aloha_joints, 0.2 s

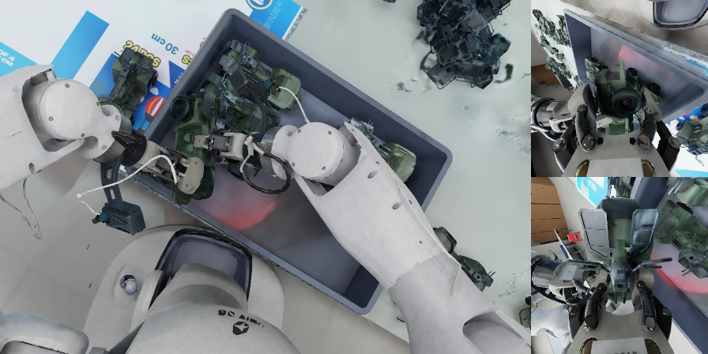R joints 47 -94 -56 -91 118 -5 41, 368 147 223, -9 72 -68, 16 -67 -73, 29. L joints -69 -50 88 -120 90 11 50, 301 162 221, -9 -68 -72, -9 73 -68, 79. Camera 273 104 956, 11 -11 -99, 34 -93 14
[-1.205, -0.869, 1.529, -2.093, 1.572, 0.191, 0.876, 0.63, 0.827, -1.646, -0.970, -1.584, 2.065, -0.080, 0.711, 0.23]

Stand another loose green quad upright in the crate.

[-1.199, -0.871, 1.524, -2.086, 1.570, 0.191, 0.878, 0.31, 0.822, -1.645, -0.963, -1.579, 2.067, -0.084, 0.718, 0.00]
